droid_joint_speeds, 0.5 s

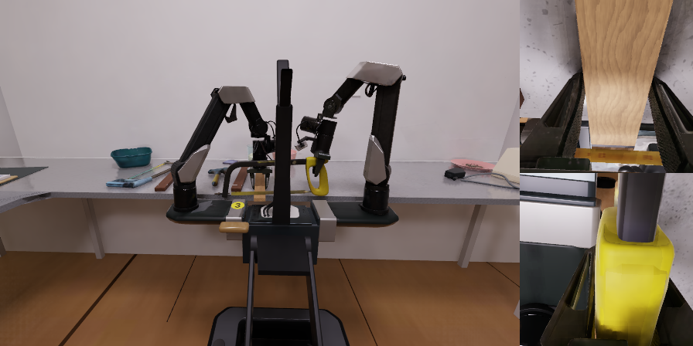R joints 58 88 -41 30 2 -34, 97 -143 109, -3 19 -98, 100 6 -2, 25. L joints -55 121 -62 29 2 -57, 175 74 17, -7 -2 -100, 3 -100 1, 45. Camera -787 40 389, 95 3 -31, 4 -100 0

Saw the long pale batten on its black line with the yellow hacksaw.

[0.09, 0.08, -0.08, 0.00, -0.02, 0.08, 0.80, 0.00, 0.00, 0.00, 0.00, 0.00, 0.00, 1.00]
